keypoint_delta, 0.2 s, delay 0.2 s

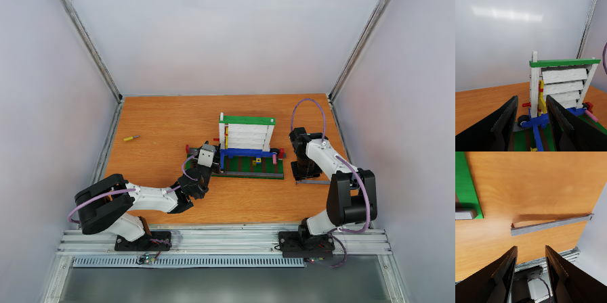R 318 858 400, 31 95 -6, 95 -30 4, 42. L -53 718 460, 27 -4 96, 96 2 -26, 43. Camera 944, 0 85 52, 100 0 0

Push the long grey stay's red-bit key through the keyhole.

R486500504527493477505495525 L500500500504500499496500501
